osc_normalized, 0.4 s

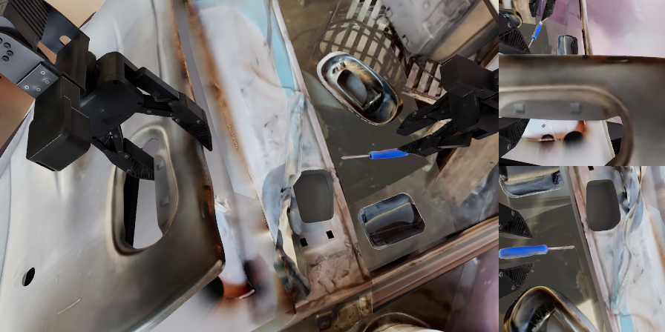R 428 -352 145, 9 51 -86, 98 -22 -3, 29. L 379 37 361, -31 -50 -81, -21 86 -46, 71. Camera 156 -4 889, 35 -7 -94, -19 -98 0

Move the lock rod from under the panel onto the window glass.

[0.059, 0.224, 0.241, 0.072, 0.020, -0.268, 0.44, 0.000, 0.000, 0.000, 0.000, 0.000, 0.000, 0.45]
